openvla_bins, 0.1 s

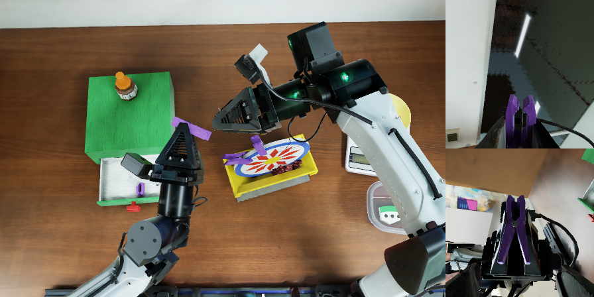R 1 -41 627, -93 32 19, 21 5 98, 52. L -66 -30 638, 12 -99 2, -23 -5 -97, 19. Camera 906, -1 -35 -94

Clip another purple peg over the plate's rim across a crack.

128 128 129 128 128 128 140 128 128 128 128 128 128 37
